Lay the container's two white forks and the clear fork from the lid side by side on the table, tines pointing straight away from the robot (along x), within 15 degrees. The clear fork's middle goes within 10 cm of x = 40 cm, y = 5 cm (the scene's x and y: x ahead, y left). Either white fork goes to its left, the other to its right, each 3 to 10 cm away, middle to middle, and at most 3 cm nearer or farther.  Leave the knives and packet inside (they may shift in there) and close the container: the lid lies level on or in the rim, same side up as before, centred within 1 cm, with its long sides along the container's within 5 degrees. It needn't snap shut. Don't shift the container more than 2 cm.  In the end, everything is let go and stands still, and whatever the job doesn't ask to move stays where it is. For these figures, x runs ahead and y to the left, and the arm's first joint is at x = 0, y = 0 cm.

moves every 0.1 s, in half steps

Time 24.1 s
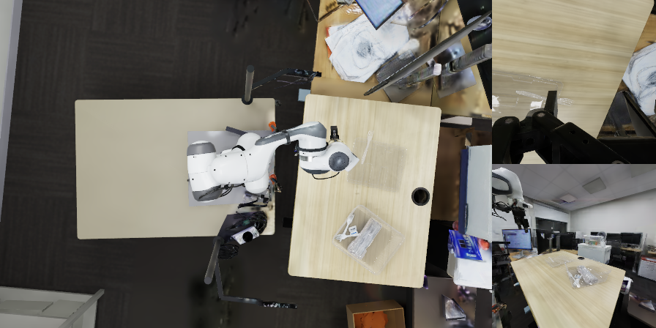C591 R604929274518595524487478597088e472865244

R511514498497490500460
R522528497494482501460
R540550493492468501460
R556566490487460500460
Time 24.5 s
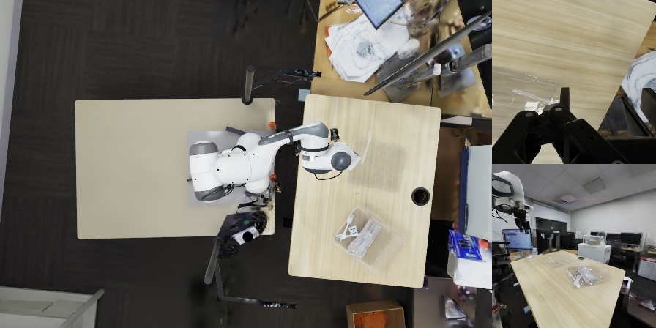C591 R605933274516596524478480596063e476863244

R565578487487454500467
R572582487486450502476
R575580487484448501485
R578576487484448501494
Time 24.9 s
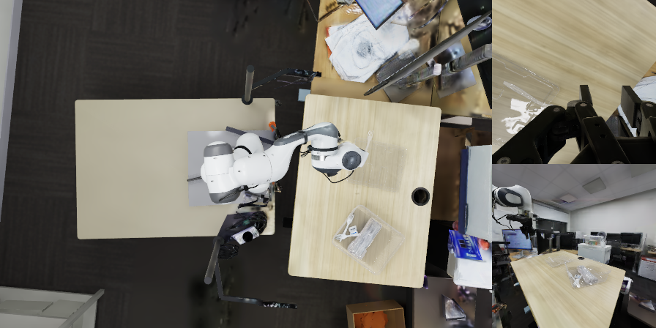C591 R613945273511597521456486589034e489856243

R581574486484448501500
R581572486483448502500
R582574485482448501500
R582574485483448499500
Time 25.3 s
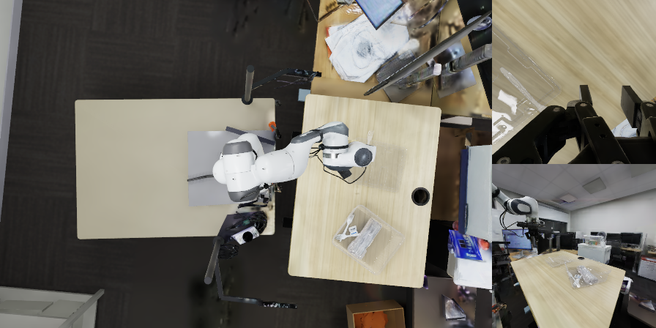C591 R622957271505599516435491576034e506852245

R582576485483446499500
R582576485484446501500
R583576483484448501500
R586576483484452501500
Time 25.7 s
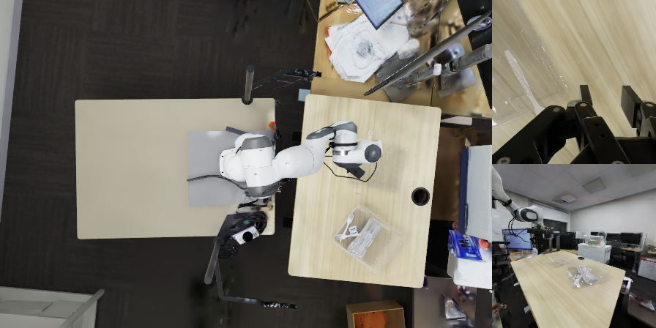C591 R630968270501599510418495557034e522851249

R574560486487462500500
R574560486488466499500
R577562485488466499500
R581564483490468497500
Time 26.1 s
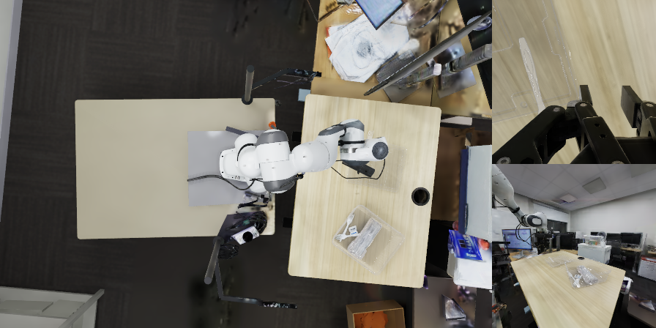C591 R638977269499600506410497543034e536853254

R583570483490472497500
R583570483491476498500
R578564484491480498500
R570552488494484498500
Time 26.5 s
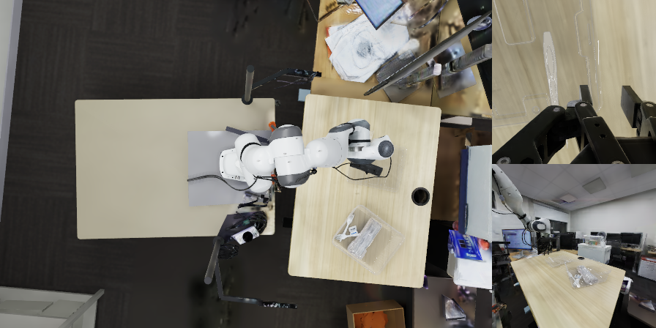C591 R647987267499600501406498533034e548856258

R561542489497488498500
R554532491498492499500
R547524491
R542518492
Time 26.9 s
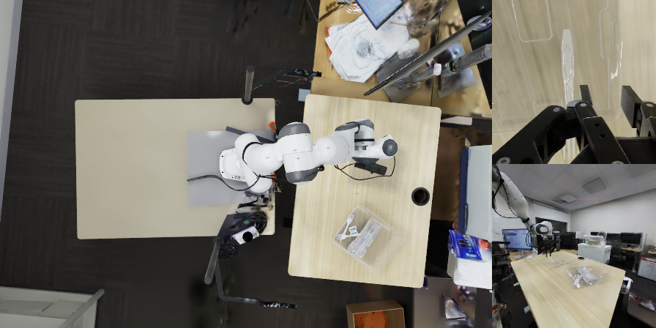C591 R652993266498600499404498529034e555860260

R539516492
R536514492501498496500
R533514493
R533514493
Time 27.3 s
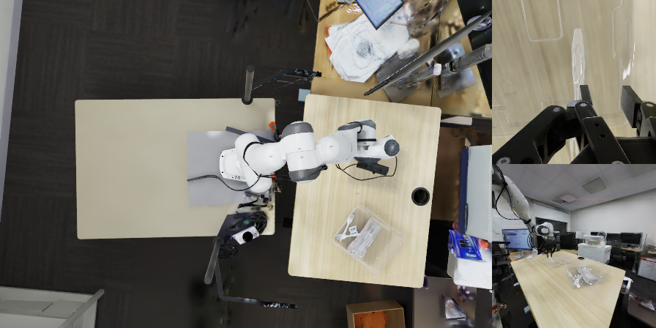C591 R655995266499600499404499529034e558862261

R529512492
R525508494
R522504494
R521500496
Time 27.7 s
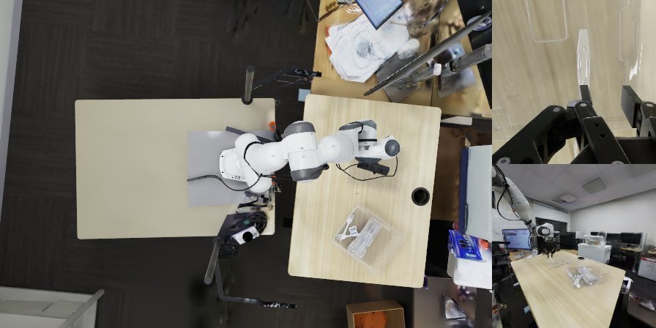C591 R656996265499600499404499529034e560863261

R518498496
R518498496
R515500497
R510500497
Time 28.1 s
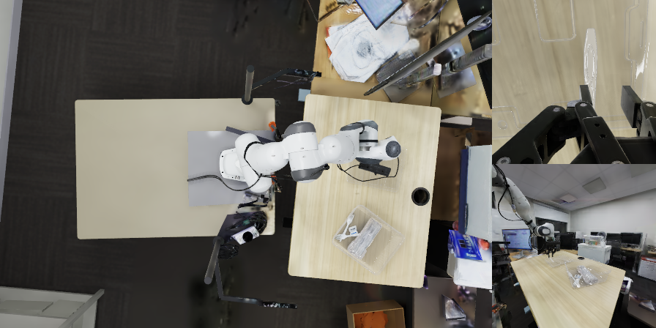C591 R658996265500600500404500529034e560863261

R504502501
hold
hold
R499500504
hold
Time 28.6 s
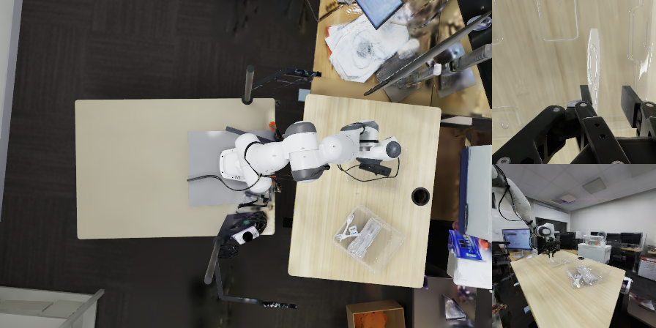C591 R658996265500600500404500528034e561863261

hold
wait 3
R501504498500498500500
R502510497500496500500
R502510497
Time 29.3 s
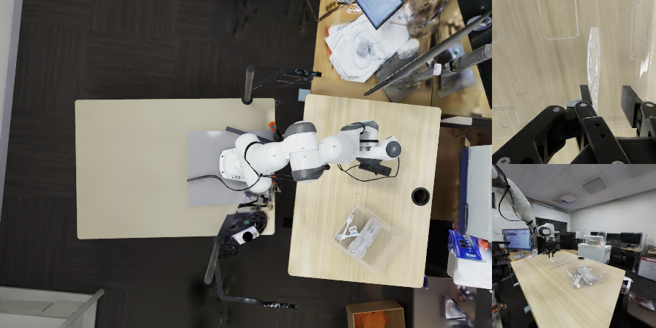C591 R658996265500600500404500528034e561863261

R505514496500496500500
R505518496500494500500
R507514498
R508516496
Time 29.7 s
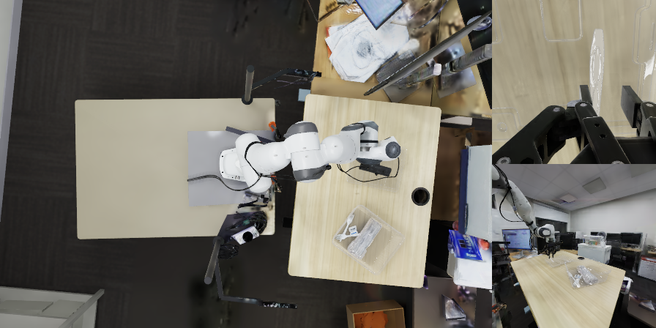C591 R659999264500600500403500526034e562864261

R508516496500494500500
R507514498
R506516499
R503518500
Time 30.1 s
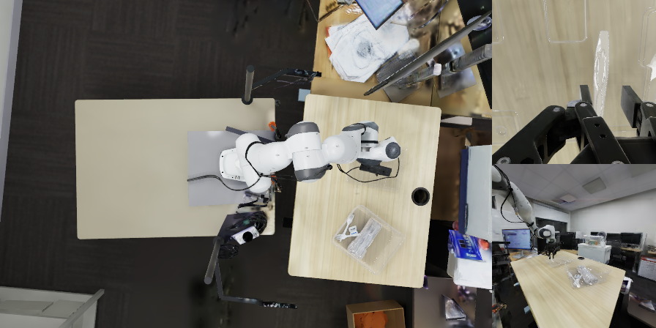C591 R660999264500600500403500524034e564865262

R503520500
R503520500
R503520500
R503520500
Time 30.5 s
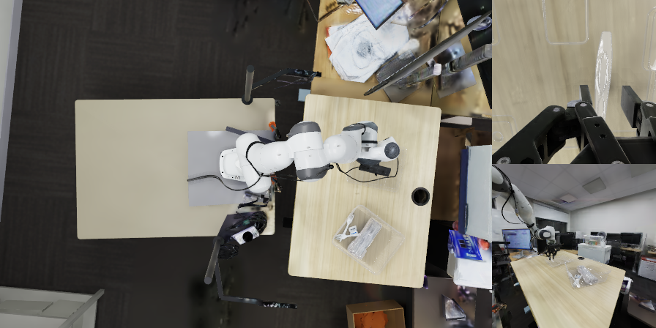C591 R660999264500600500403500524034e565866262

R503520500
R503520500
R503520500
R503520500
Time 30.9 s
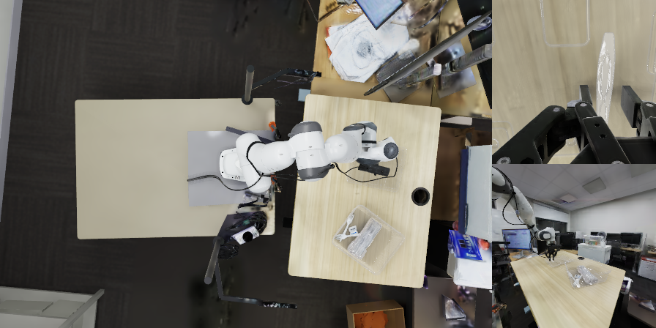C591 R660999264500600500403500524034e567867262

R503520500
R500500500
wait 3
R500502500500500500494
R500502500500500500494
R500502500500500500492
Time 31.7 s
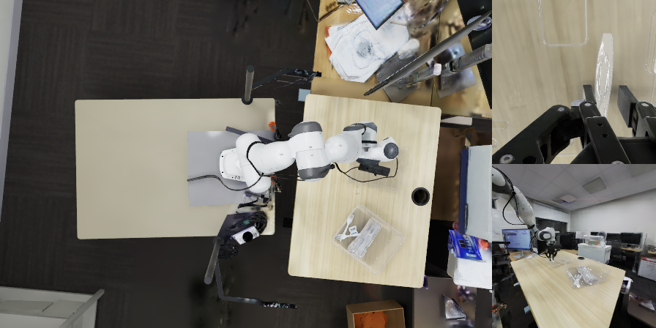C591 R660999264500600500403500524028e567867262

R498504499
R498504499500500500493
R498506499500500500495
R498506499500500500492
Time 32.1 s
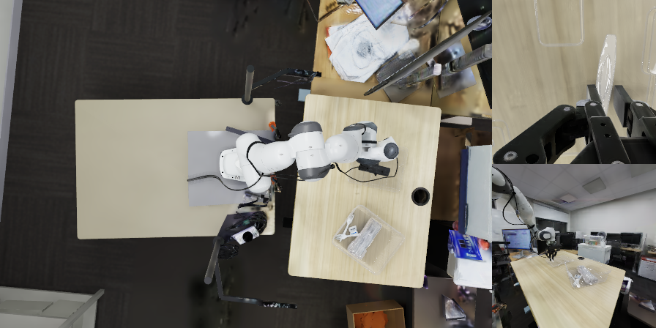C591 R660999264500600500403500524019e567867262

R498506499
R498508499500500500493
R498508499
R498508499500500500485
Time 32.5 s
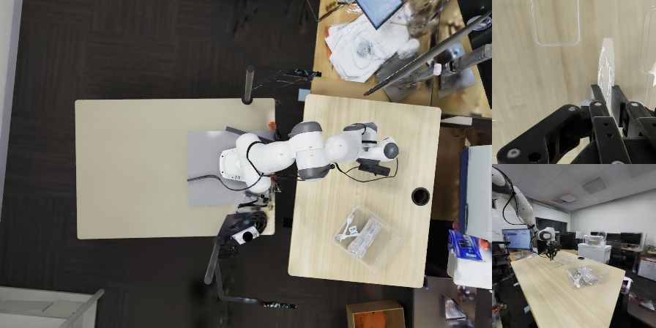C591 R660999264500600500403500524014e567867262

R498508499500500500487
R498508499500500500487
R498508499500500500487
R498508499
R498508499
R498508499
R498508499
R498508499
R498508499
R498508499
R498508499
R498508499
R498508499
R498508499
R498508499
R498508499
R496484499
R496460499
R477436500500514500490
R458414503500528500490
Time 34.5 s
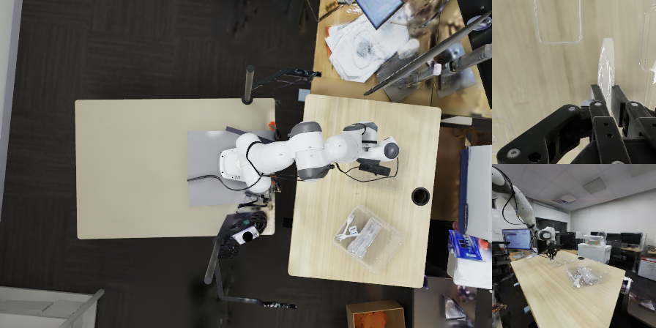C591 R660999265502600501403501526014e565866262

R432418503500542503490
R410430502499548504490
R398450502496552505490
R392462503496552505490
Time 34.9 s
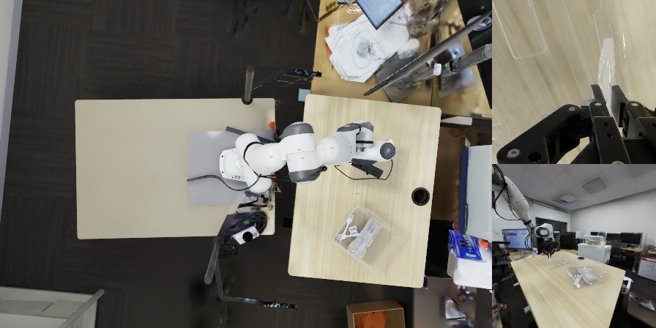C591 R652997265501600502412500547014e557861260

R395470503496554505490
R399472504496554502490
R405472503497554500490
R406474504497554498490
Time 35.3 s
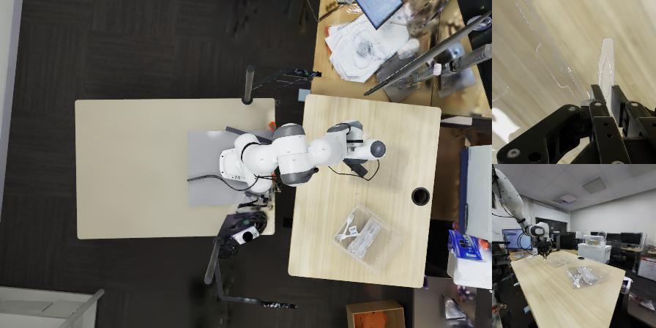C591 R640996266499600501427499569014e549857258

R408476503497554498490
R408476503497554498490
R406478504500554497490
R408480505500554497490
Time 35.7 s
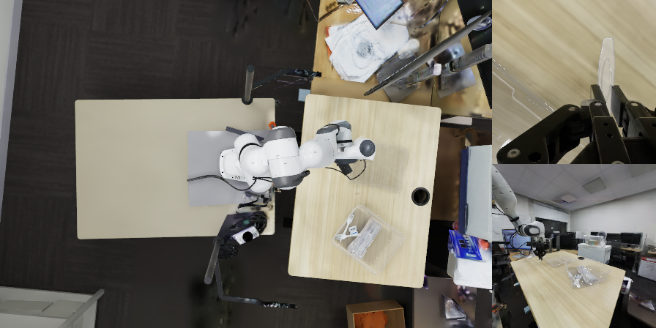C591 R629995267499600501448499586014e541854256

R408482505500554497490
R408484508500554497490
R410488509500554497490
R410492509498552496490
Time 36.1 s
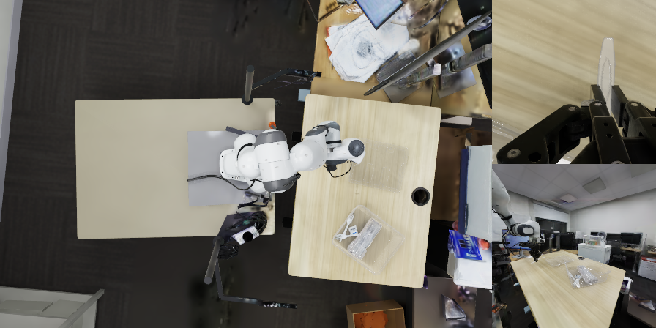C591 R618996268499600501473499596014e533852253

R421508508498546496490
R434518505498538496490
R448522498498528499490
R465524496498518499490
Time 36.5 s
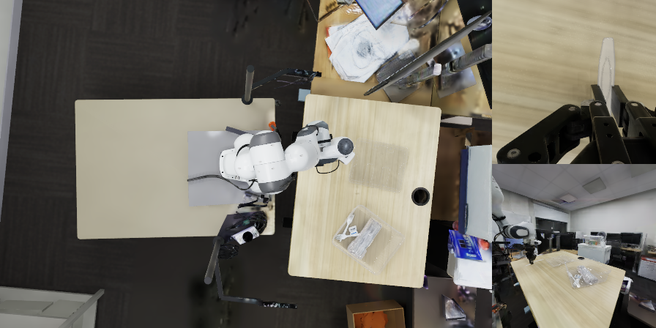C591 R609999269500600501490499599014e529851252

R479522494498512499490
R488522496498508499490
R491522496497506500490
R492518497497506500490
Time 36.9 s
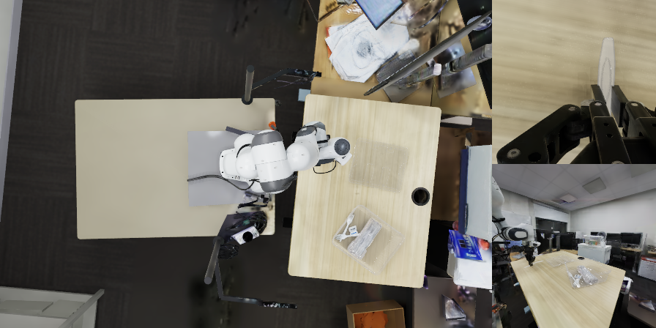C591 R608999269500600501492499600014e531851253

R493516500
R494516501
R494518501
R494518501
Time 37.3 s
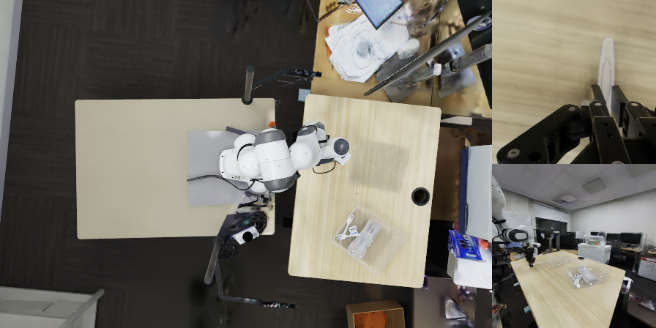C591 R608999268501600500492500600014e534852254

R493512502
R493506502
R495502504500504500514
R495498504500504500514
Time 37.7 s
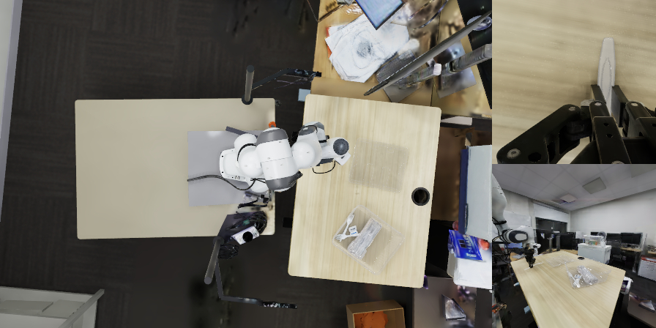C591 R608999268501600500492500600017e535852255

R495498504502504501514
R495498504502504501506
R495498504
R495498504
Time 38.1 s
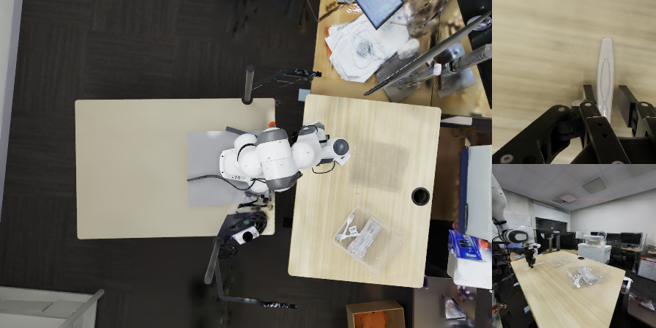C591 R608999268500600500494500600028e535852255

R495498504
R495498504
R495498504
R496498502
R497496500
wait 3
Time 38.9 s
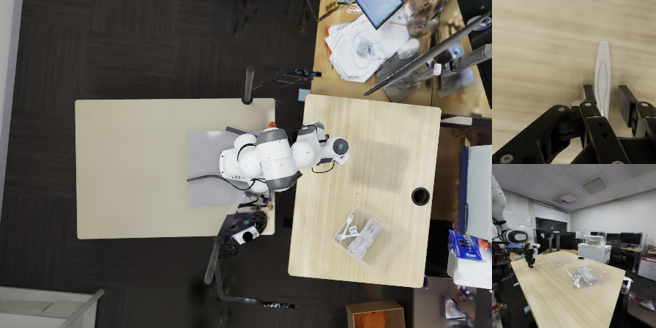C591 R607999269500600501494500600028e535852255

hold
hold
hold
hold
hold
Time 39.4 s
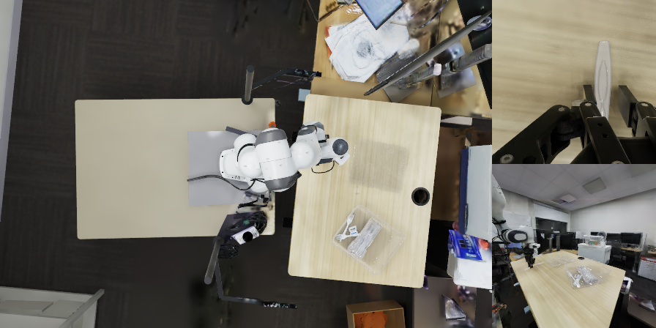C591 R607999269500600501494499600028e534852254

hold
hold
hold
R502472497500504500505
R505442494500508500505
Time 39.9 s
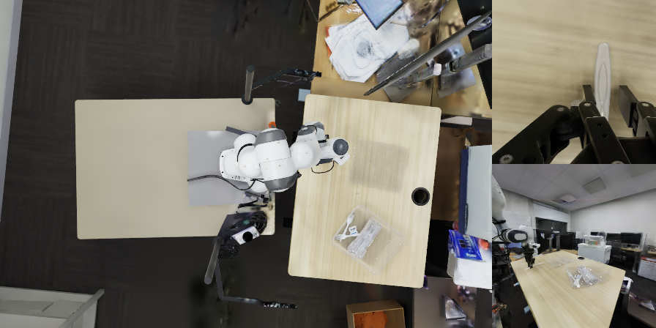C591 R607999269499600501495499600031e533852254

R511422483498524499500
R517412471497536498500
R521418456497546498500
R520426447497550498500
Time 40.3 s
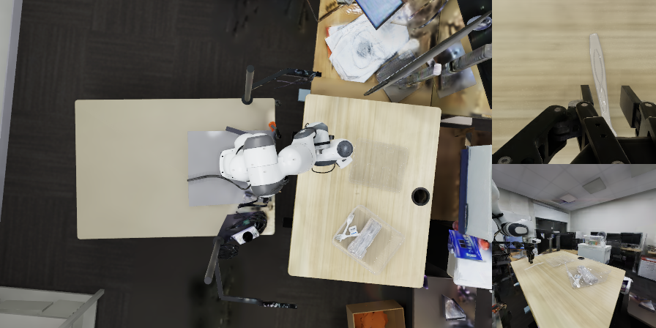C591 R608993267499600502514498599033e522851249

R521434446497552498500
R522438444496552499500
R524444443494552498500
R525448441493552500500
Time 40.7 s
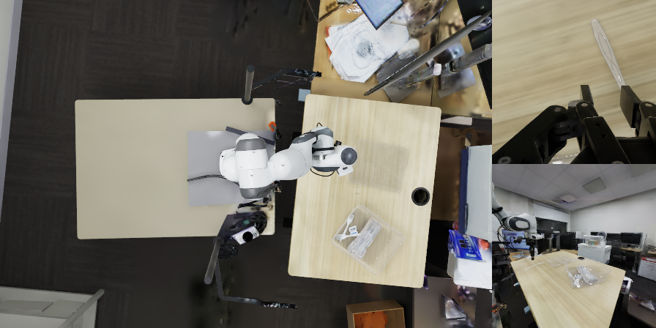C591 R611984260500600503540497592033e514851247

R524454438493552500500
R526460437494552501500
R527468432493554502500
R529474429493554502500
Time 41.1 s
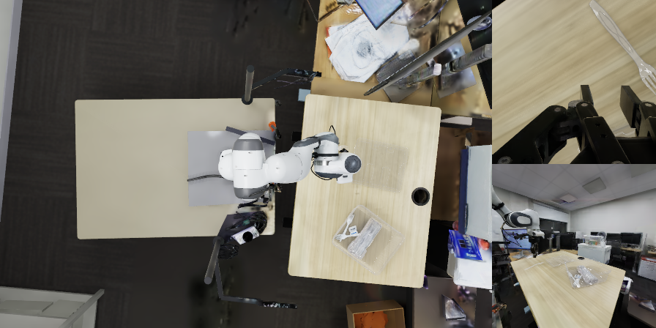C591 R613978253501600504563497577033e511851247

R530482425493554502500
R531488423493554502500
R533494420493554502500
R535502418493554502500
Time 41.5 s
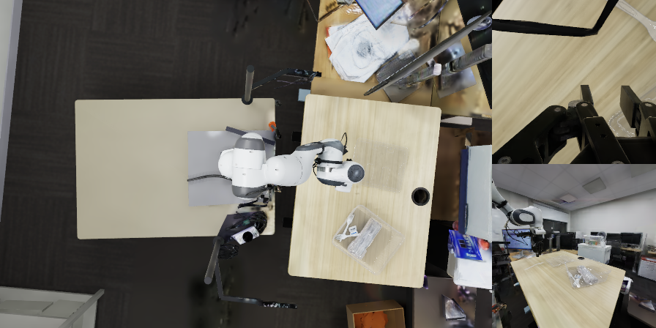C591 R616975243502600503582497557033e511851248

R536506417495554504500
R535510414494554505500
R538510413496554505500
R538510413496554505500
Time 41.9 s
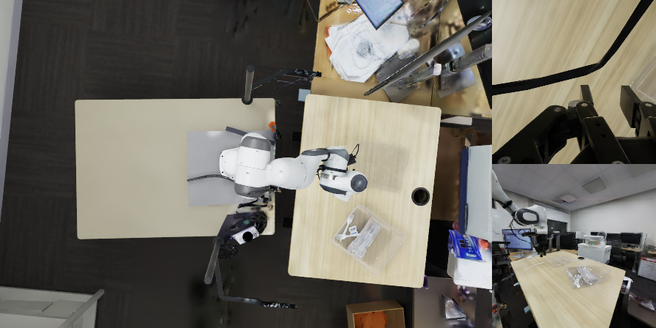C591 R620974233502600502595497533033e515851248

R538510413496554505500
R537510415496554505500
R539512416498554506500
R537512418498556506500
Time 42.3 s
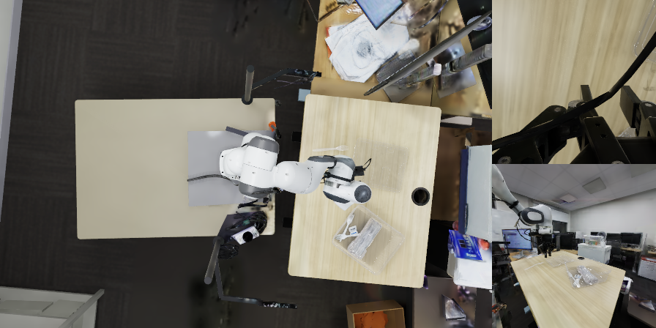C591 R623974222502600501600498506033e521851248

R537514418499556504500
R537514418499556504500
R536516417499556504500
R536516417499556504500
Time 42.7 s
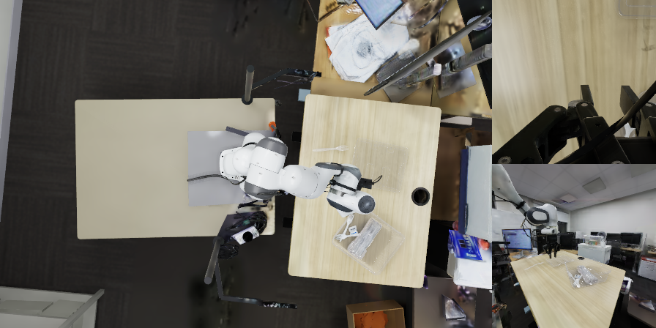C591 R627974211502600500597498478033e527851247

R536516417499556504500
R536516417501554506500
R535516418502554504500
R536518417502554504500
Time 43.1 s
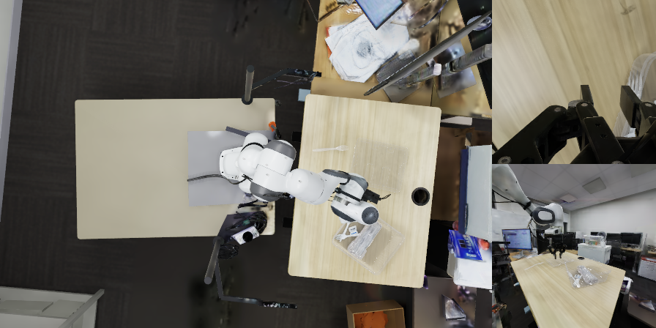C591 R630974201502600501588498452032e533852245

R536520417499556504500
R534520415499556504500
R536520417499556504500
R534520415502556504500
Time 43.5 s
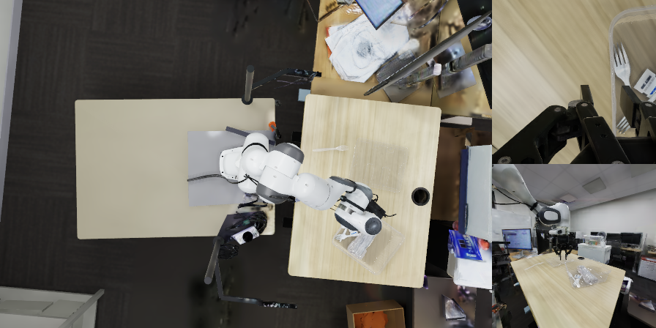C591 R633974190502600500571499429032e539854242

R534522415502554504500
R533522414502554504500
R534524415499554504500
R533524417499554504500
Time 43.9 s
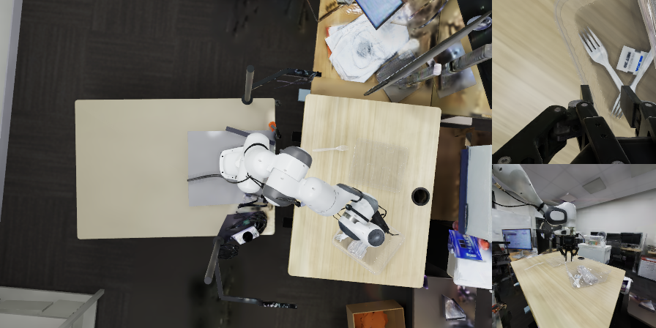C591 R636975180502600500549499413032e546856240

R528522436499540504500
R526522442500536503500
R524522448500532503500
R523520450500530503500
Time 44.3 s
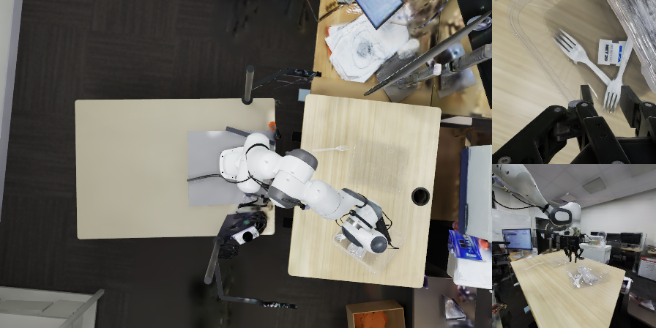C591 R639975173502600500532499405032e550858238

R520520455502526504500
R517520458502522504500
R516520462500520503500
R516520462500518503500
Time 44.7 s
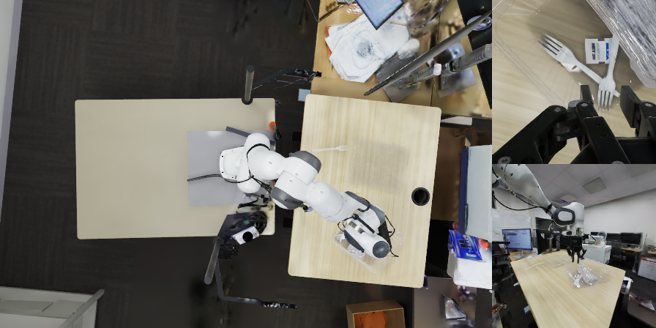C591 R640975169501600500522500402032e553860237

R515520467500518503500
R515520467500516503500
R513520470500514503500
R512520474500510503500
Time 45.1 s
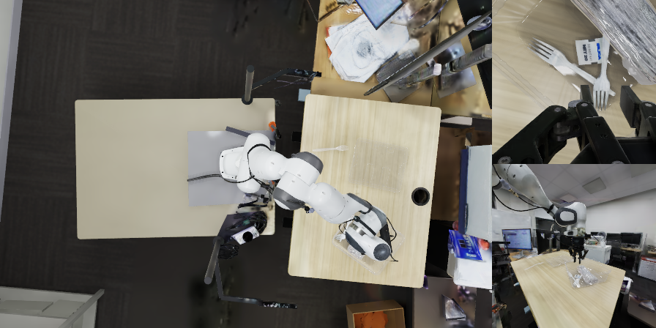C591 R641976166501600500515499401032e555861236

R510520480502506501500
R509520484
R508520486
R508518486
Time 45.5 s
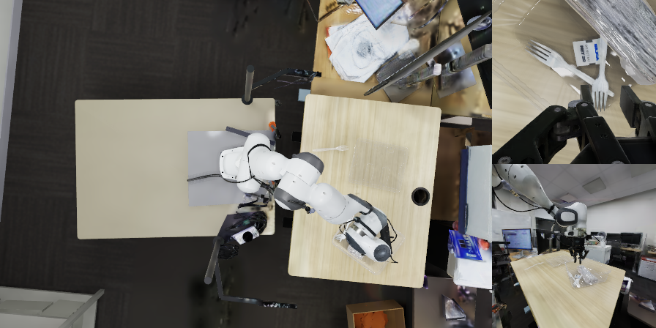C591 R641976165501600500514500401032e556862235

R508518486
R507514490
R507508498
R504502501
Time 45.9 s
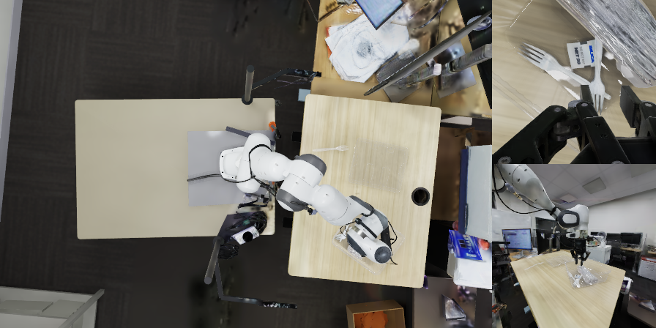C591 R642979163500600500513500401032e558863234

R502496504
R498494503
R498494503
R496496502
R496496502
R495496504
R496496505
R496496505
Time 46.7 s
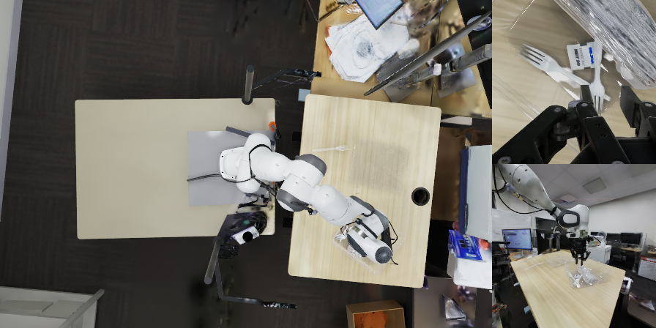C591 R642978163500600500513500401032e559863234

R496498505
R498500503
R496502502
R496502502
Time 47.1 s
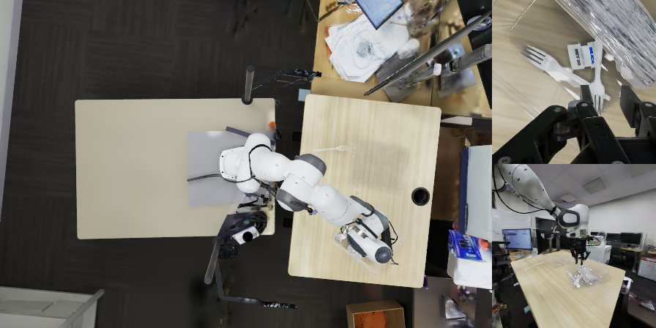C591 R642978163501600500513500401032e558863234

R496502502
hold
hold
hold
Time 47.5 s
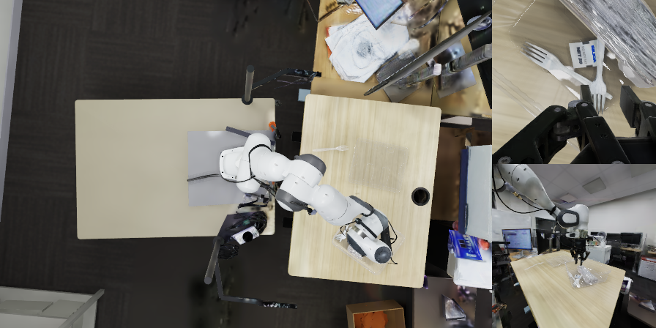C591 R642978164500600501513501401032e558863234

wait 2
R496520492499502494500
R488538486500504487500
R486564482501504483500
R483580482500502480500
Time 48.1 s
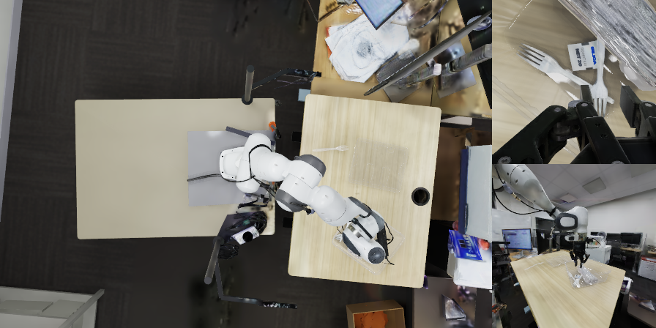C591 R640983163506600502512501401032e558863233

R491590486500502480500
R498592489500502480500
R503572490498500486500
R506564489497500488500
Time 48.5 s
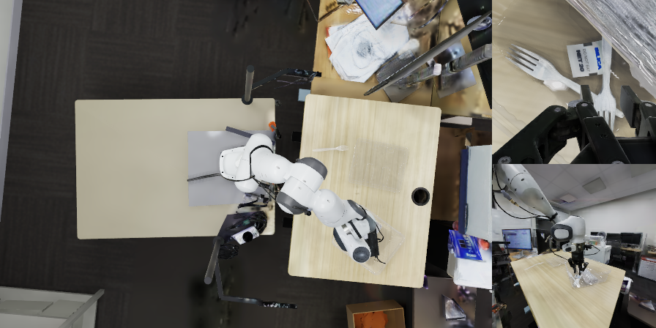C591 R638994163515599504512502401032e559865231

R508556489497500488500
R508552489498500489500
R505548486498502493500
R505544484
